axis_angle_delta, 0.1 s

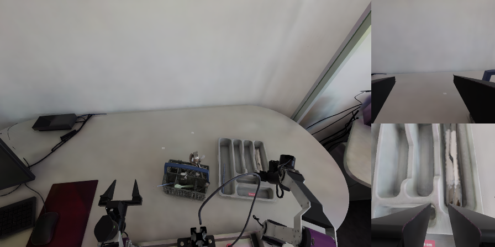R 261 -381 79, 42 3 -90, -23 -96 -14, 25. L 236 284 224, 100 -6 3, -6 -100 -2, 87. Camera -56 38 906, 66 -4 -75, -8 -100 -2

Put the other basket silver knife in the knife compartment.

right position: 0.6 2.8 1.3; rotation: 0.81 0.58 0.01 9.2; gripper: 4.5
